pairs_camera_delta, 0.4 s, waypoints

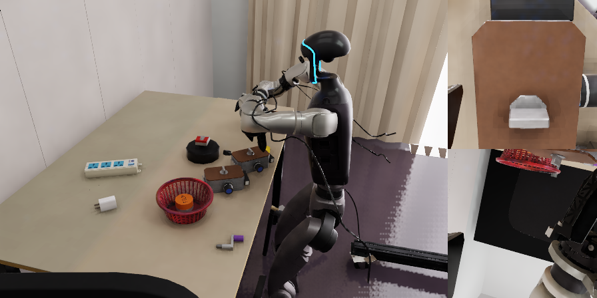R 85 -133 1418, -50 65 -57, 86 42 -29, 81. L 118 -18 1334, 23 79 57, 41 46 -79, 81. Camera 756, 0 -86 -51

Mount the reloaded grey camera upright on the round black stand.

R: position x=+0 y=+0 z=+0 rotation rx=-0.1 ry=-0.1 rz=+0.1 grip=+1 | L: position x=+14 y=+46 z=+39 rotation rx=+0.6 ry=+0.2 rz=-0.8 grip=+1
